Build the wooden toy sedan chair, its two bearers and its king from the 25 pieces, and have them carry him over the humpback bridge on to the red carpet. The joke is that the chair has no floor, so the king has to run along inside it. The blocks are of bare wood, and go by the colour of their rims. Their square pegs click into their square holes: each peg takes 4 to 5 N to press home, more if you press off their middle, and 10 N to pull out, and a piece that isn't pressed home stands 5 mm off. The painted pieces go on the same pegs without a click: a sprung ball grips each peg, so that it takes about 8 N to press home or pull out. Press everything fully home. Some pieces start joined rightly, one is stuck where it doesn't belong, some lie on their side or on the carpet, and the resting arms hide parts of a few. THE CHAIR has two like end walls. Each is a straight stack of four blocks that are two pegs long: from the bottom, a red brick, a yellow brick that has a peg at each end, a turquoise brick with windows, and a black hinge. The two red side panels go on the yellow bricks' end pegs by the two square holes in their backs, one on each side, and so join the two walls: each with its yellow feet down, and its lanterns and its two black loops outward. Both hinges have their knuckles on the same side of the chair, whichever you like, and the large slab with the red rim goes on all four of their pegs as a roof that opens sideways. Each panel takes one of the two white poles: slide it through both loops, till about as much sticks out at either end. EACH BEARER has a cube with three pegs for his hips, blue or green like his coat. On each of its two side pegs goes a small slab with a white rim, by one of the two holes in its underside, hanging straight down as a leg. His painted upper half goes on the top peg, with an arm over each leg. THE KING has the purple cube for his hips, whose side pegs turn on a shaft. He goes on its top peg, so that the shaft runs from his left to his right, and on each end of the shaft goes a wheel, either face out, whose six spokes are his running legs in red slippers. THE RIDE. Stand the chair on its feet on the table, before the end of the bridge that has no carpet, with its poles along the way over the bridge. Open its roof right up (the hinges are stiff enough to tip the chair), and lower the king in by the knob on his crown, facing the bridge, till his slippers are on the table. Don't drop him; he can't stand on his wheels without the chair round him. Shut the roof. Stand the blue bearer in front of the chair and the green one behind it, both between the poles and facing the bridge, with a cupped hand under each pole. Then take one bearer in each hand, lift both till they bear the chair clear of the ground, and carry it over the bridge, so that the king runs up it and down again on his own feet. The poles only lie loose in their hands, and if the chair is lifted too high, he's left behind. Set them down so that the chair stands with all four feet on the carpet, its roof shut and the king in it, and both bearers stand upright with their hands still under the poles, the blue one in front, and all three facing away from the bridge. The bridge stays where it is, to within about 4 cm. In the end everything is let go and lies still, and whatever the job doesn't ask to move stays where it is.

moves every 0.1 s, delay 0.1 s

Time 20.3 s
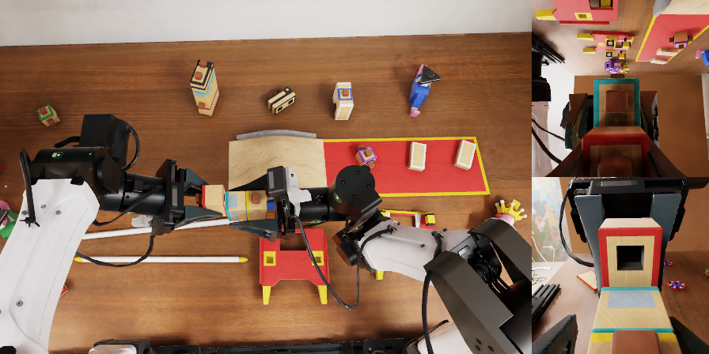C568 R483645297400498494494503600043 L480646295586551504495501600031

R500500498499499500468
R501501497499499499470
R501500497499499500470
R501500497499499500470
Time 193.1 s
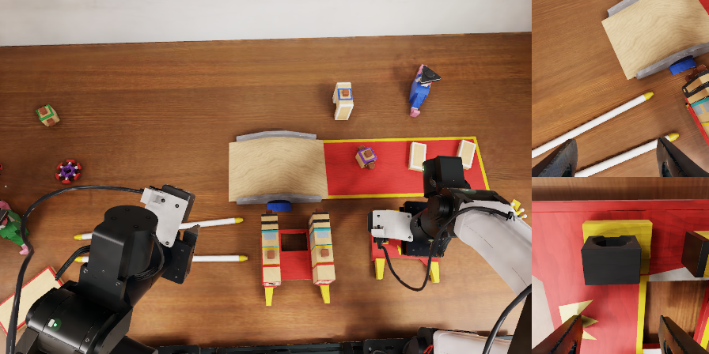C568 R571695297500600504507496600057 L464650291523575562594499466049

R498508485494499501510
R498509484494500501500
R498508484494500501500
R498508484494500501500
R498509484494500501500
R498508484494500501500
R498508484494500501500
R498508484494500501500
R498509484494500501500
R498508484494500501500
R498508485494500501500
R499508485495500501500
R498508485494500501500
R498508485494500501500
R498508485494500501500
R498508485494500501500
R498508485495500501500
R499494485494500501500
R499480485494500501500
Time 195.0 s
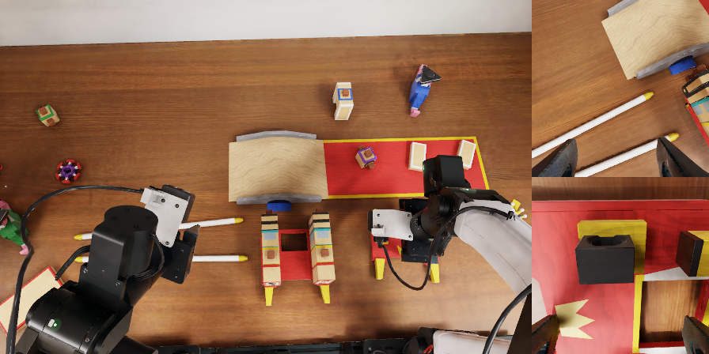C568 R571695296500600503507497600076 L464650291523575562594499466049

R499466497497500500500
R501452519504500500500
R501467524506500499500
R501488519506500499500
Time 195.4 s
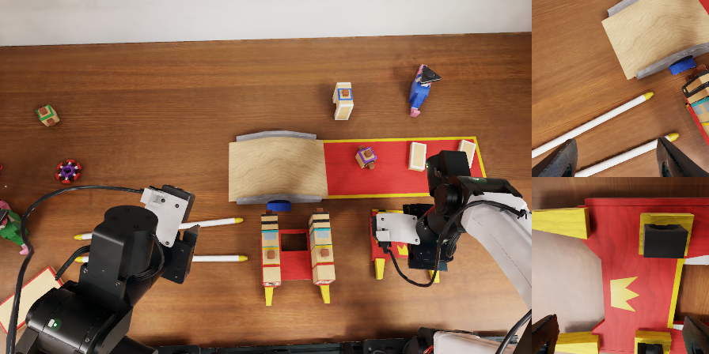C568 R570688291499600492507508599076 L464650291523575562594499466049

R500500510504500500500
R500502507
R500501505
R500501503
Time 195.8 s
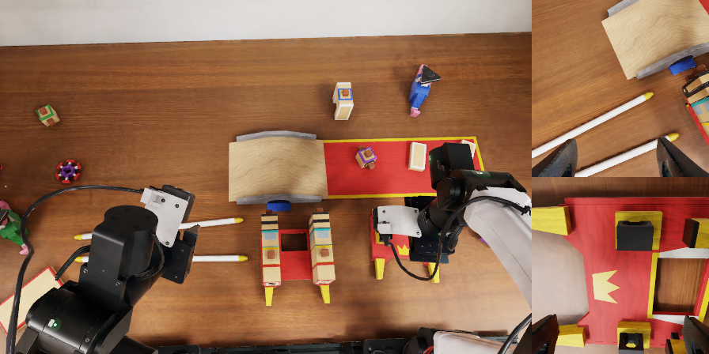C568 R571687294499600495507506600076 L464650291523575562594499466049

R500500502
hold
hold
hold
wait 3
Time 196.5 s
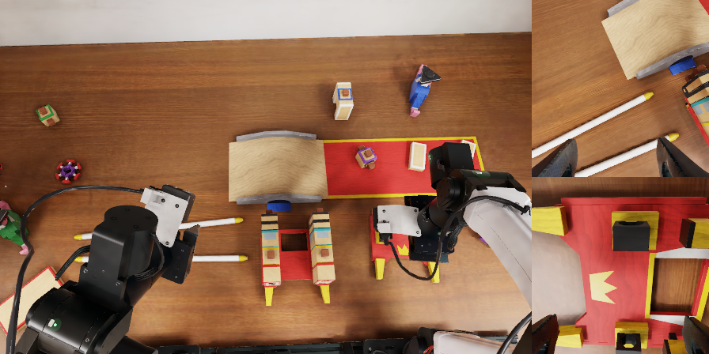C568 R571687294499600495507505600076 L464650291523575562594499466049

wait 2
R499509495
R499516491
R499515489500500500500
R499513493
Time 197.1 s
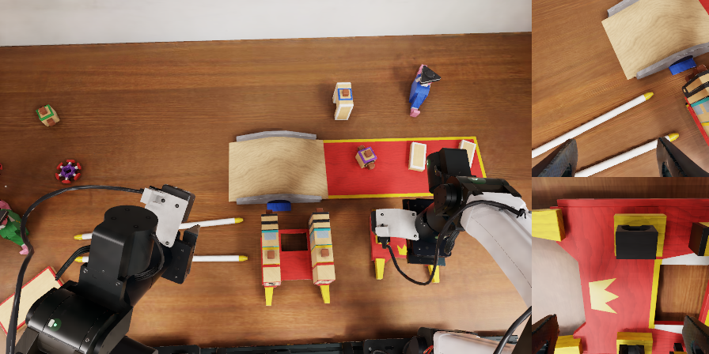C568 R570690293499600496507504600076 L464650291523575562594499466049

R500511497
R500511497
R500510496
R500510496
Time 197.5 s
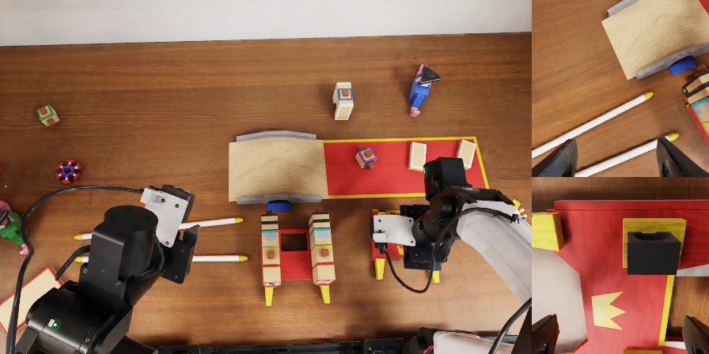C568 R570694292499600498507502600076 L464650291523575562594499466049

R500510497
R500510497
R500508497
R500507497
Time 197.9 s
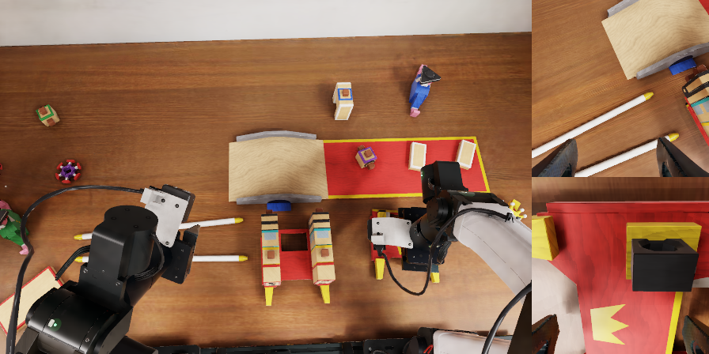C568 R570697292499600498507502600076 L464650291523575562594499466049

R500506498
R500505498
R500503498
R500502498
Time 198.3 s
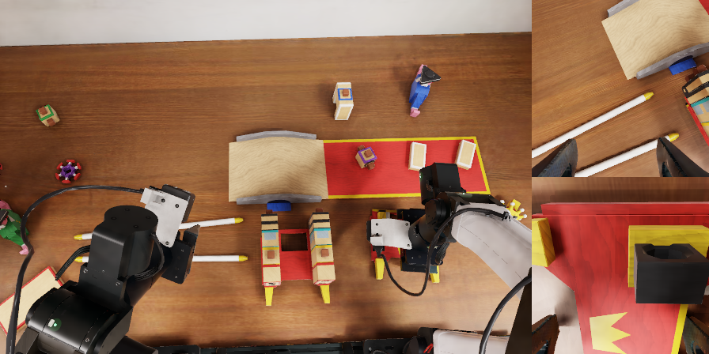C568 R570698292499600497507503600076 L464650291523575562594499466049

R500502498
R500502498
R500502498
R500502499
R500502499
hold
hold
hold
hold
hold
hold
hold
R500500502500500500500
R500498504501500500500
R500498504
R500498504
R500500501
R500501499499500500500
R500501498
hold
R500501498
R500501499
R500501498
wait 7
R500500501500500500500
R500500503501500500500
R500500503
R500500502
R500500500
R500501499499500500500
hold
hold
hold
hold
R500501501
R500500502501500500500
R500500502
hold
R500501500
R500501499499500500500
hold
hold
hold
hold
R500501499500500500460
R500501499500500500460
R500501498499500500460
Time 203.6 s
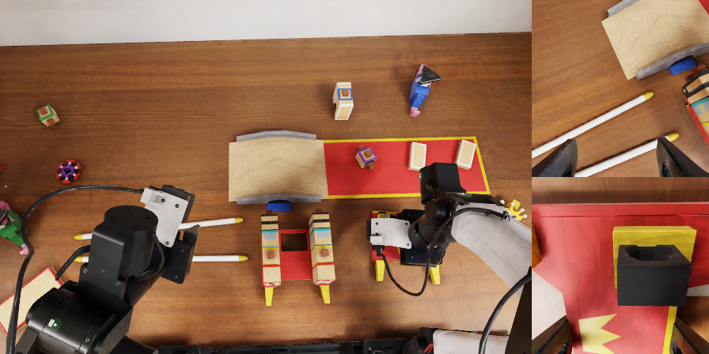C568 R570698292499600498507502600056 L464650291523575562594499466049

R500501497499500500460
R500501498499500500460
R500501498499500500460
R500501498
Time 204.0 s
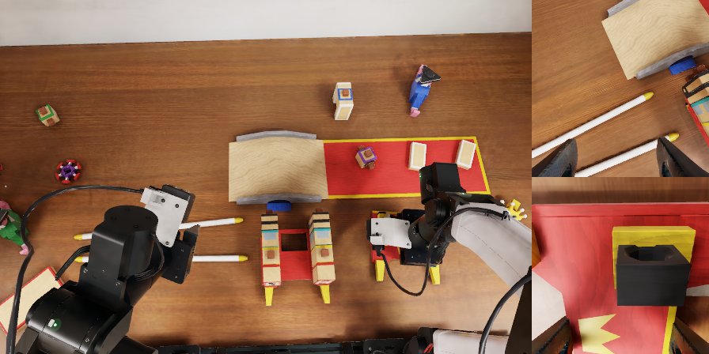C568 R570698292499600498507502600056 L464650291523575562594499466049

R500501498
R500501498
R500501498
R500501498
R500501498
R500501498
R500501498
R500501498
R500501498
R500501498
R500501498
R500501498
R500484499
R500468500
R499441508
R498419526510499499490
R481414533513498499490
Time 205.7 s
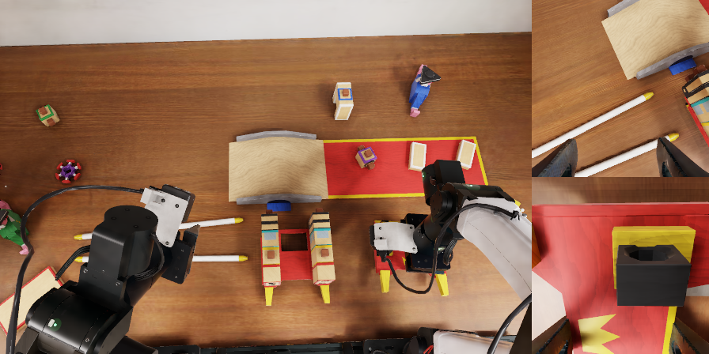C568 R570689287498599486507514599056 L464650291523575562594499466049

R464421529512498499490
R441439519510498500490
R429452513509500500490
R422465502508502501490
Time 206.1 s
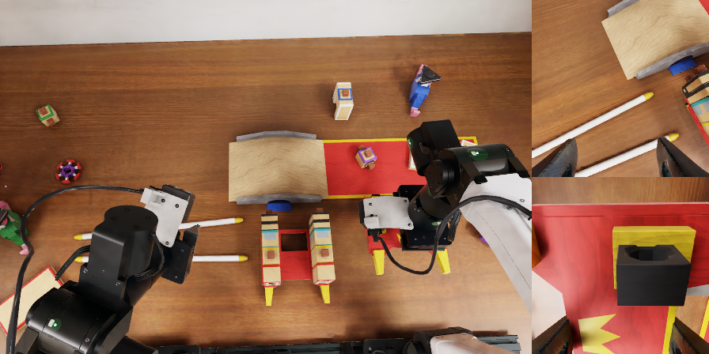C568 R557667292500600492498508600056 L464650291523575562594499466049

R420473494506504501490
R422480482505505502490
R424481475505505502490
R438488474504506502490
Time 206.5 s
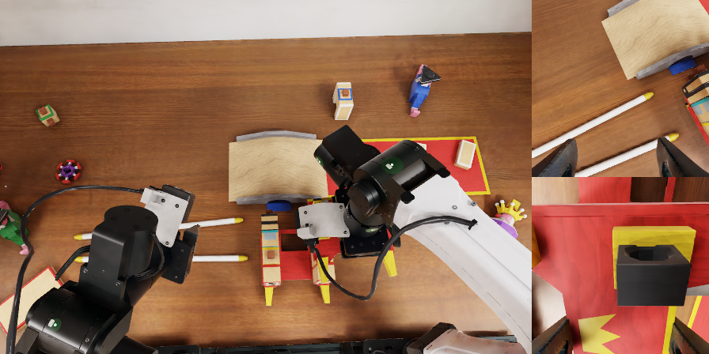C568 R531662288502600494491506599056 L464650291523575562594499466049

R450495477504507503490
R471505488504507503490
R483512497504506504490
R494512500503505502490
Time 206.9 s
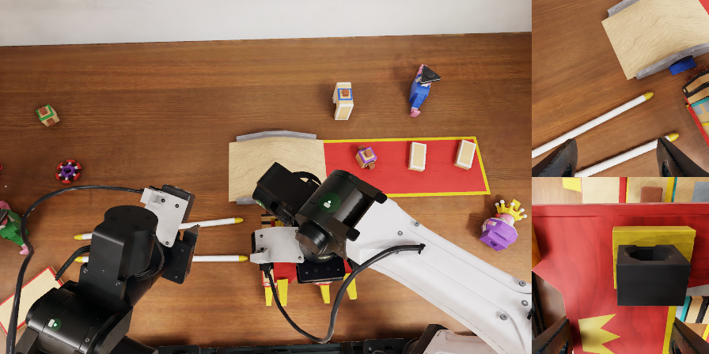C568 R517663280501600496493504600056 L464650291523575562594499466049

R498509498
R496502499
R496499499
R496497499
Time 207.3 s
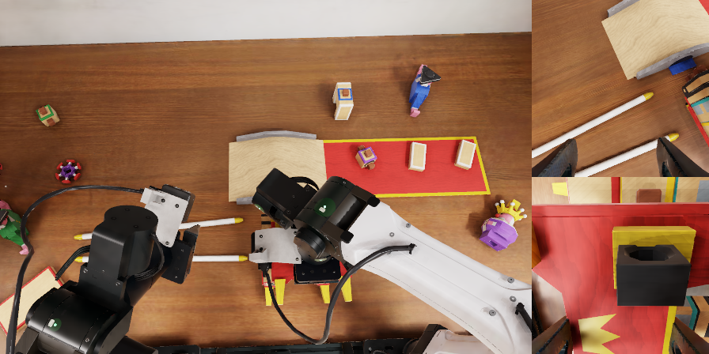C568 R517667280501600496497504600056 L464650291523575562594499466049

R496497500502499502490
R496496500502499502490
R496496500503499502490
R496496500503499502490
R496496500502500502490
R496496500502500502490
R495496500503499502490
R495496500503499502490
R496496500502500502490
R496496500502500502490
R491496500
R487496501502501501490
R484497501
R481496503503502502490
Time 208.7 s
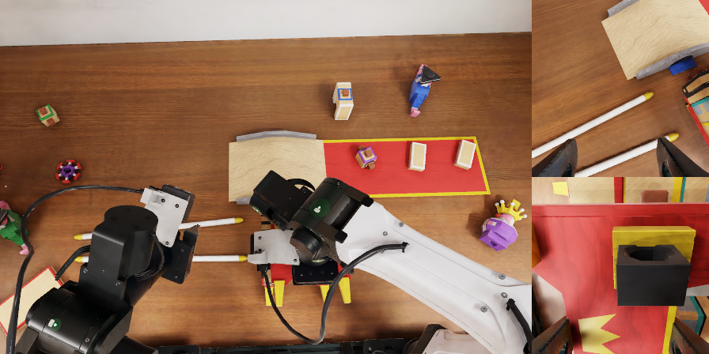C568 R517669279504600494497506600056 L464650291523575562594499466049

R483494505504501504490
R485495506505501505490
R488494505505500505490
R490496503504500504490
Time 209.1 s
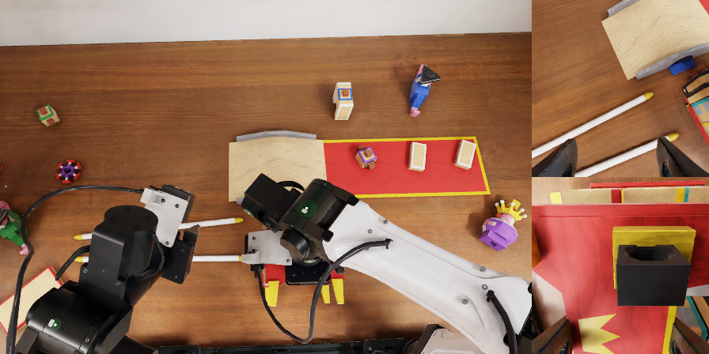C568 R514671280504600494498506600056 L464650291523575562594499466049

R492498502503500503490
R493499501503500502490
R495500499
R496500499
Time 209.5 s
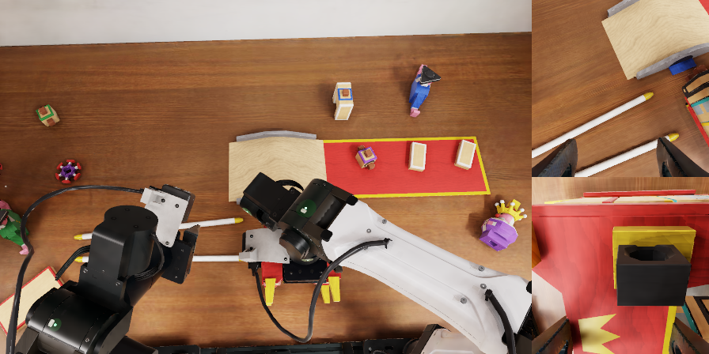C568 R513671281502600495499505600056 L464650291523575562594499466049

R496500499
R495499500502499502490
R495498500502499502490
R496497500502499502490
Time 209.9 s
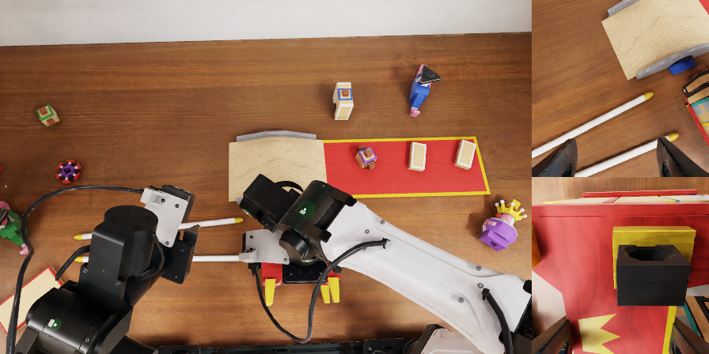C568 R513672280502600495499505600056 L464650291523575562594499466049

R496497499502499502490
R496497499502499502490
R496496500503500502490
R495496500503500502490
R495496500503499502490
R495496500503499502490
R495496500502499502490
R496496500502499502490
R495496500502499502490
R495495500502499502490
R494493500504499503490
R492491501505499503490
R493491501505499503490
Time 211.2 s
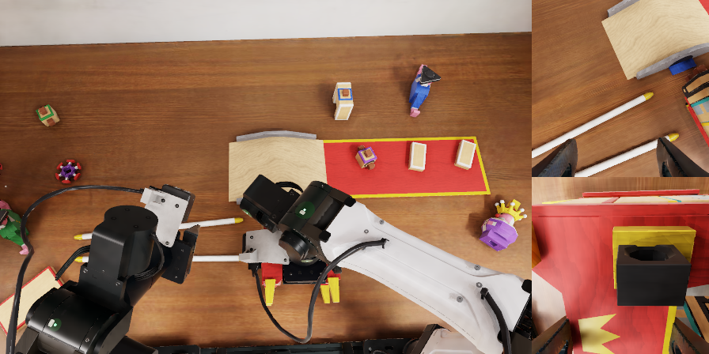C568 R513672280502600495499505600056 L464650291523575562594499466049

R493491501505499503490
R496493502503500502490
R497496501
R497496501
R497496501
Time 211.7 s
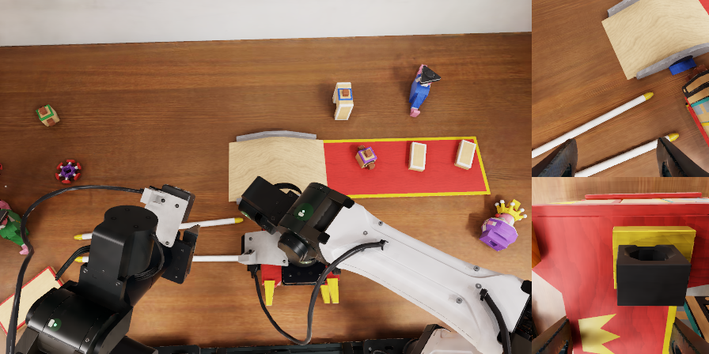C568 R513672280502600495498505600056 L464650291523575562594499466049

R497495501
R497494502502500502490
R497494501
R497494501
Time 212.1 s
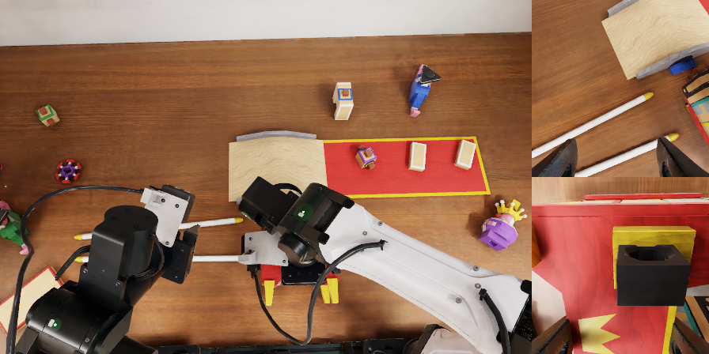C568 R513673280502600496498505600056 L464650291523575562594499466049

R497494501
R497494501
R497494501
R497494501
R497494502
R497495502
R497495502
R497495503504499503490
R497496505505499504490
R498496504505499503490
R501499501
R503501500
R503502499
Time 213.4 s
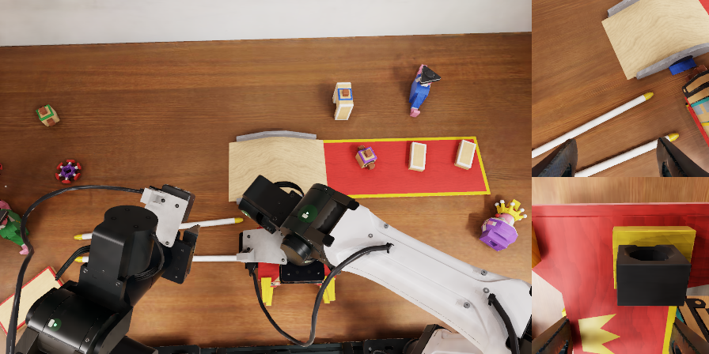C568 R511672281498600498498502600056 L464650291523575562594499466049

R502502500
R502501500
R502501500
R502501500
R502501500
R502501500
R502501500
R502500499
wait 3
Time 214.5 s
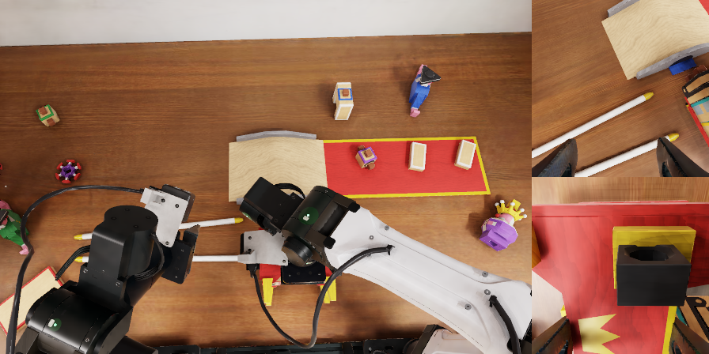C568 R512672281499600499498501600056 L464650291523575562594499466049

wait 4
R501501500
R502502501499499500490
R502503501
R501503501
R501502501
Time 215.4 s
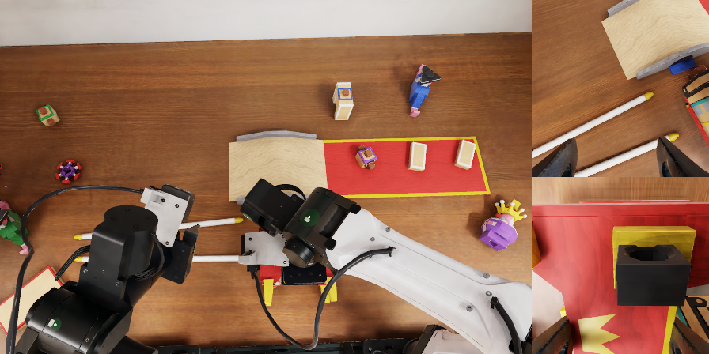C568 R512672281499600500497500600056 L464650291523575562594499466049

R501502501
R502501502
R502501502
R502501502
R501501501
R501501501
hold
R501501501
R501501501
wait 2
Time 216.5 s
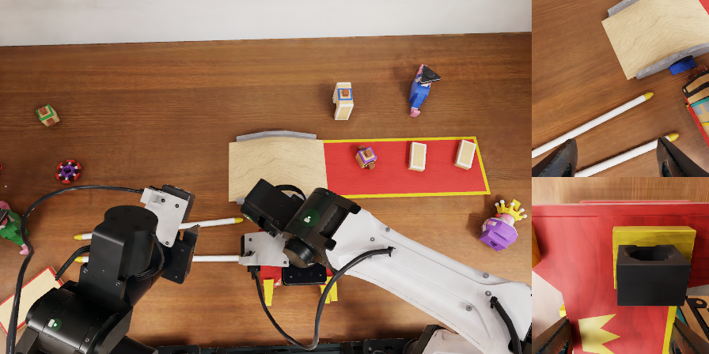C568 R512672281499600500496500600056 L464650291523575562594499466049

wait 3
R501502501499501500490
R502502501
R502502500
R501502499
R501502499
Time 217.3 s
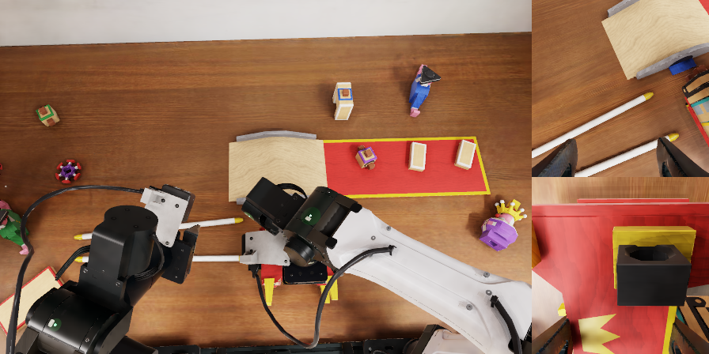C568 R513672281499600499497501600056 L464650291523575562594499466049

R501502499
R501502499
R501502499
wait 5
R499501499
R499502499
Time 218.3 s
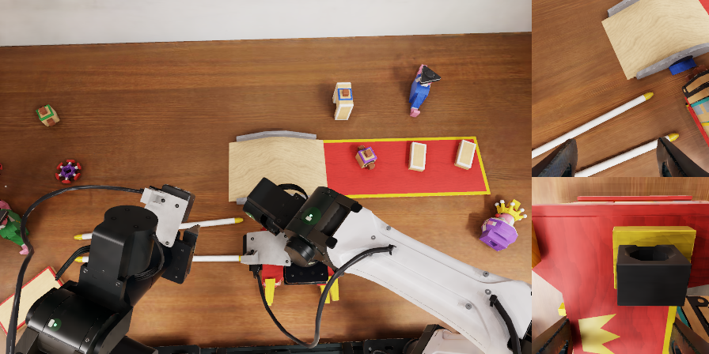C568 R513673281499600499497501600056 L464650291523575562594499466049

R499503500
R499503500
R499503500
R500504499
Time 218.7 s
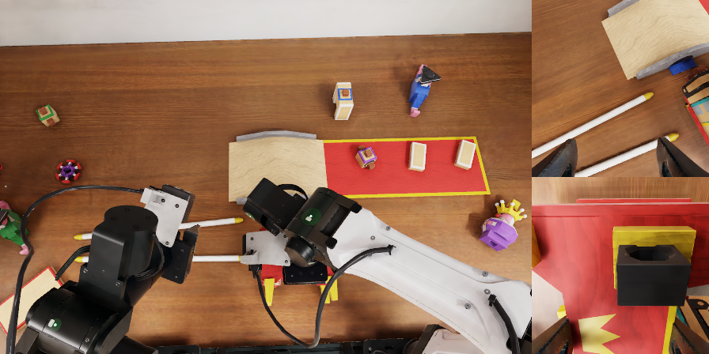C568 R513673281498600499497501600056 L464650291523575562594499466049

R500504499
R500505499
R500504499
R500504499
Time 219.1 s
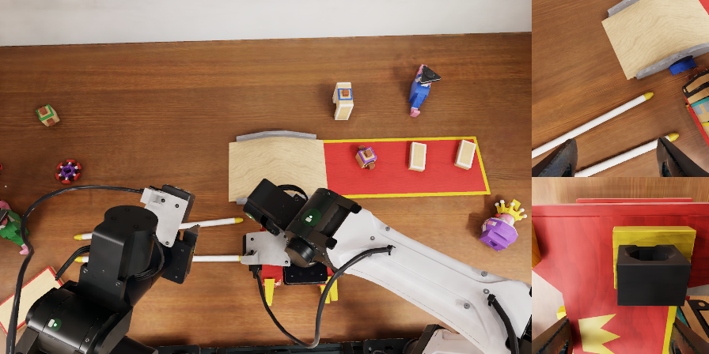C568 R513674281498600499497501600056 L464650291523575562594499466049

R500503499
R500503499
R500503499
R500503499
R500503499
R500503499
R500503499
R500503499
R500503499
R500503499
R500503499
R502508498498500498490
R504512496497500497490
R506515494495500496490
R508518492494500495490
R511523489493500493490
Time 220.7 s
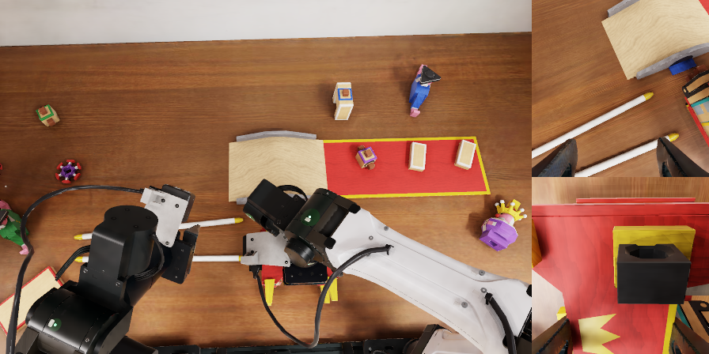C568 R513675281499600498497502600056 L464650291523575562594499466049

R515521486492500492490
R519527482490500490490
R523532478488500487490
R521529480489500488490
R520526481489500489490
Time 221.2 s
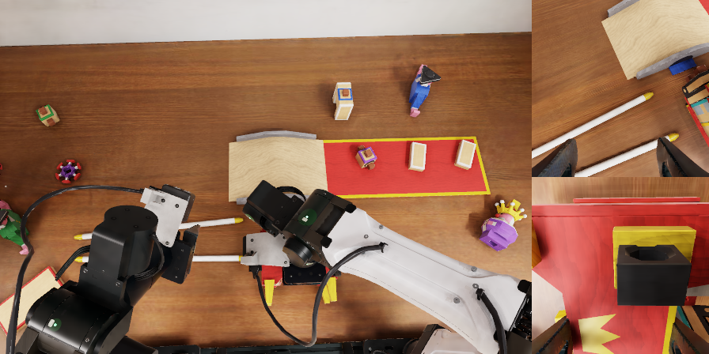C568 R513676281499600498497502600056 L464650291523575562594499466049

R513516487493500493490
R506507493496500497490
R503501496498500499490
R502500498499500499490
R502500498
R502500498
R502500498
R502500498
R502500498
R502500498
R502500498
R502500498
R502500497
R502500498
R502500498
R502500498
R502500498
R501500498499500500490
R499499499500500500490
R499499499500500500520
R499499499500500500520
R500499499500500500517
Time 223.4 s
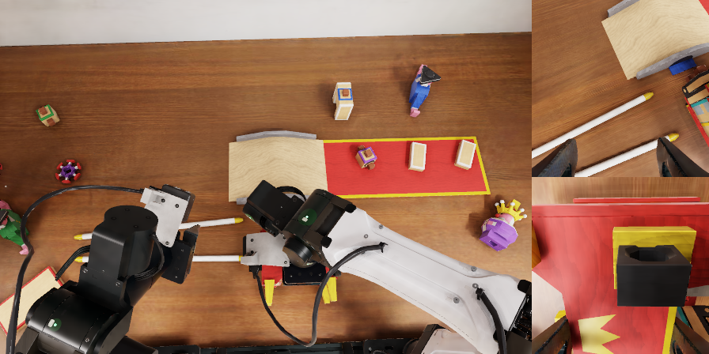C568 R513677281499600498497502600066 L464650291523575562594499466049

R500496500
R499495500
R499495500
R499495500
R499495500
R499495500
R499495501
R499495501
R499495501
R499495501
R499495501
R499495501
R499495501
R498495501
R498495501
R498496501
R499482502
R500469502
R507458508503509503500
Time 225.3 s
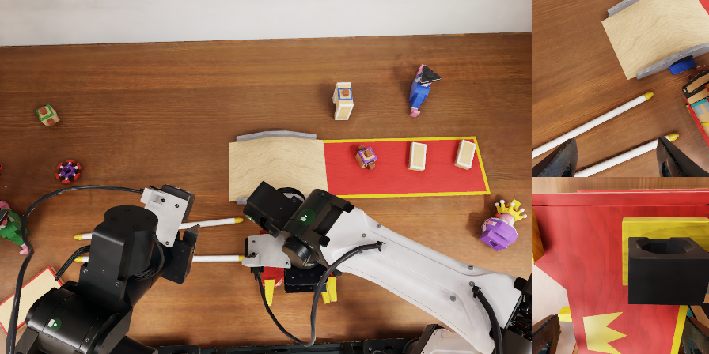C568 R514676280502600496497504600074 L464650291523575562594499466049

R513453514505518505500
R521465514504523504500
R521477514504524503500
R516491510503519501500
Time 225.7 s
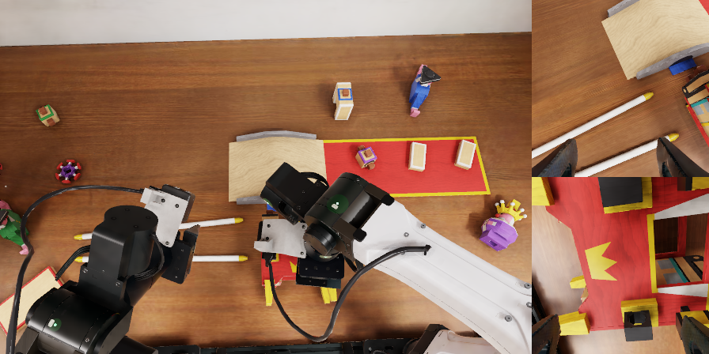C568 R520664282499600498513502599074 L464650291523575562594499466049

R512500507502514501500
R508504504502509500460
R507507502501505499460
R504505502501503499460
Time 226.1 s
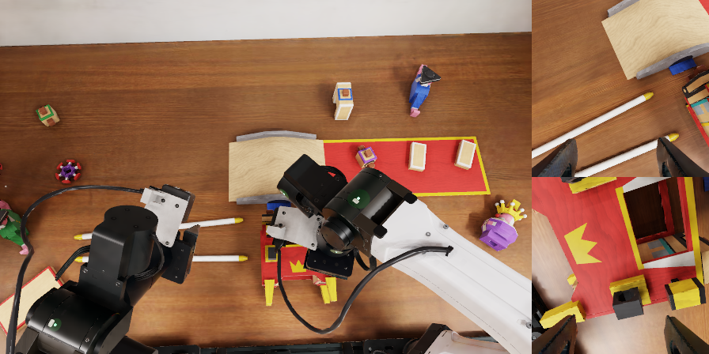C568 R523663283498600499526502597045 L464650291523575562594499466049

R504503502501502499464
R504502503501502499476
R504502503
R504502503
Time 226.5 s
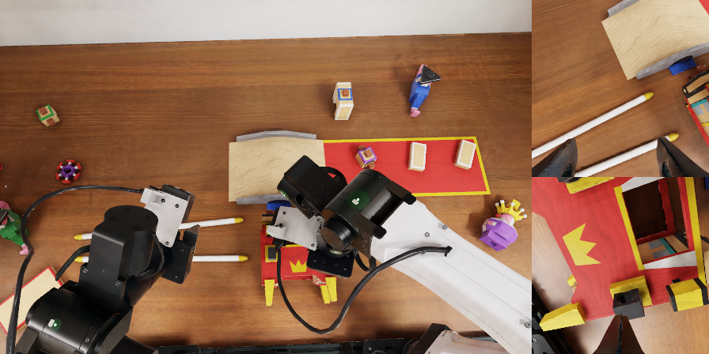C568 R523664283498600499527502596000 L464650291523575562594499466049

R504502503
R504502503
R503502502
R502501501
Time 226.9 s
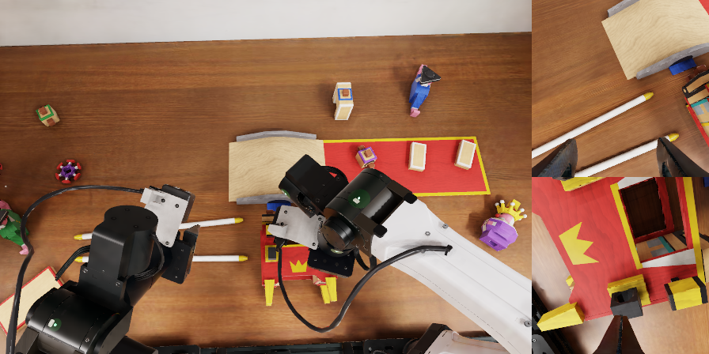C568 R524664284498600499528502596000 L464650291523575562594499466049

hold
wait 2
R501502501
R501505501
R501507501
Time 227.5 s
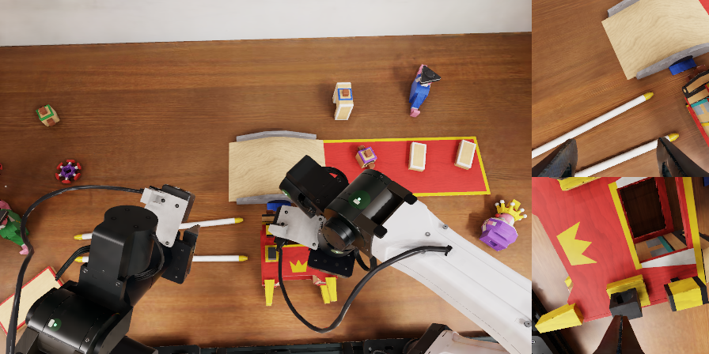C568 R524665284498600499528501596000 L464650291523575562594499466049

R501508501
R502507500
R503508499498500498500
R503507498498500498500
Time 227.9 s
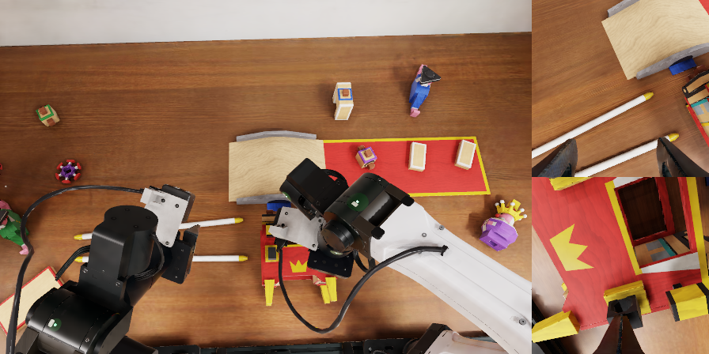C568 R524667284498600499529501596000 L464650291523575562594499466049

R503507498498500498500
R504510496496499497500
R505513494495499495500
R507516493494499494500
R508519492493499494500
R508519492493499494500
R508518491493499494500
R506514494495499495500
R503509497497499497500
R501504499499499498500
R499499501500499500500
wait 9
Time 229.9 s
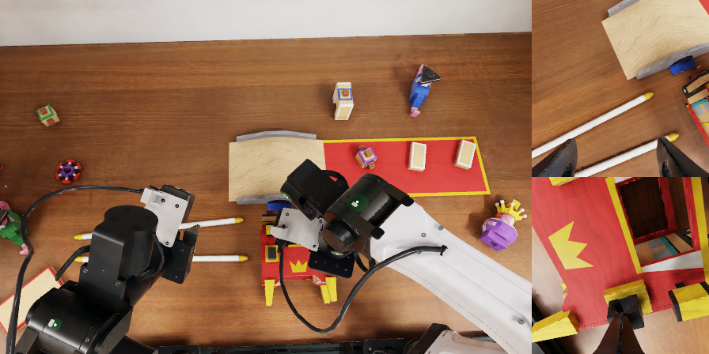C568 R525667284499600499528501596000 L464650291523575562594499466049

hold
hold
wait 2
R493488502500499500500 L483501504500492500500
R487477502500497500500 L467500509500484500500
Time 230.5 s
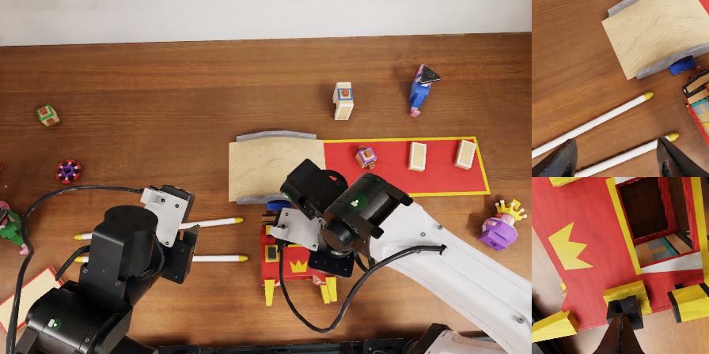C568 R524667284499600499528501596000 L464650291523575562594499467049

R465477502501491501500 L452501510500477500500
R447485500501486501500 L447501508500475500500
R445497495500485500500 L455501504500479500500
R452503491499487499500 L465501501499484500500
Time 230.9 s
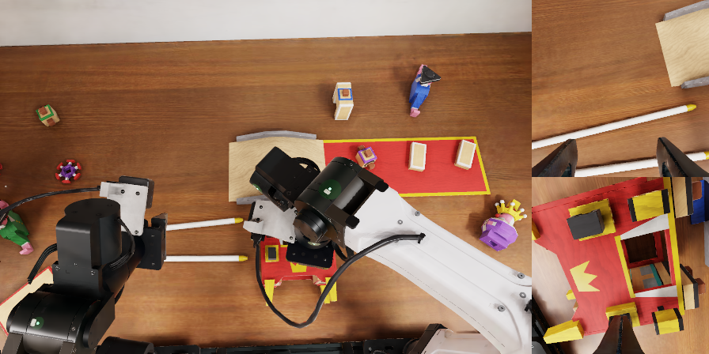C568 R512660286498600500518500598000 L448650294505575566600500492049

R467506491500491500500 L479501500499490500500
R476509492500493500500 L487501499500494500500
R488509494500496500500 L494500499
R491507497 L496501499
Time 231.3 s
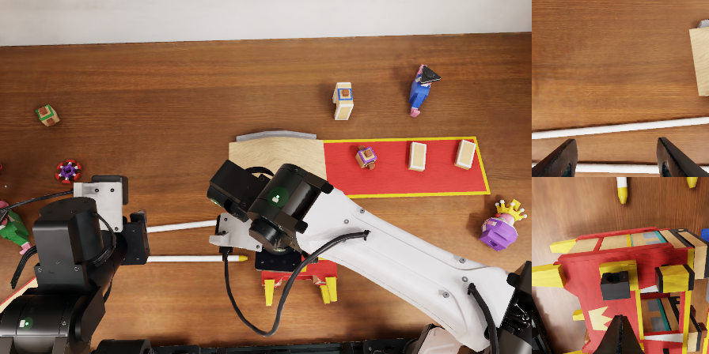C568 R502663284500600499508501600000 L441650294498575566600500504049

R495504497 L498501499
R496504496 L498501499
R497504496 L498501499
R497504496 L498501499
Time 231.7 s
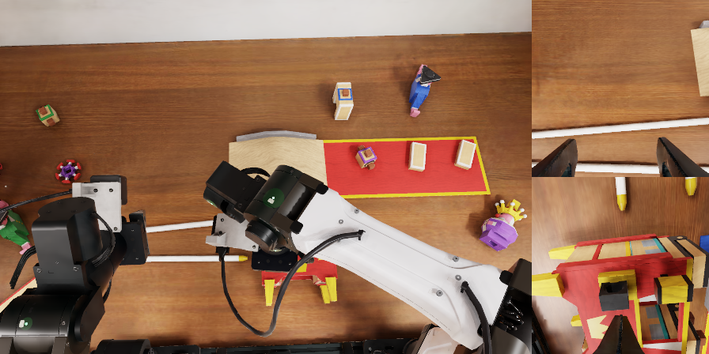C568 R501663284499600500507500600000 L441650294497575566600500504049

R497504495 L498501499
R497504495 L498501499
R497504495
R497504495
R498504495
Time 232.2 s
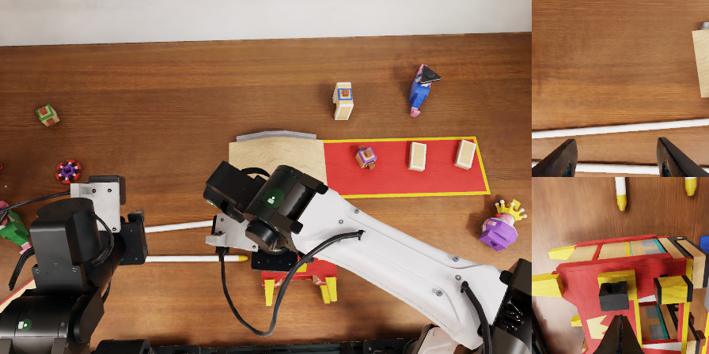C568 R501663284499600500507500600000 L441650294497575566600500505049

R499504496
R501503497
R501503497
R501503498
R501503498
R501503498
R501503498
R501503498
R501503498
R501503498
R502502498
R502502498
